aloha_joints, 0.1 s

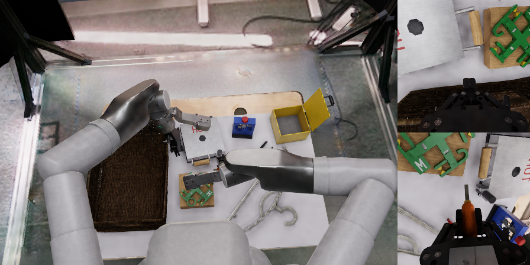R joints 77 41 -101 -119 7 63 41, 373 -82 132, 34 10 -93, 90 24 36, 18. L joints -92 13 122 -59 -52 28 -63, 462 48 117, -19 -23 -95, -98 4 18, 0. Camera 14 -5 1238, 41 -1 -91, -7 -100 -2
[-1.597, 0.222, 2.126, -1.029, -0.903, 0.488, -1.092, 0.00, 1.345, 0.708, -1.758, -2.076, 0.121, 1.092, 0.713, 0.25]

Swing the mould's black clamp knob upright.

[-1.596, 0.221, 2.128, -1.028, -0.900, 0.487, -1.093, 0.00, 1.488, 0.548, -1.851, -1.998, 0.110, 1.061, 0.872, 0.00]
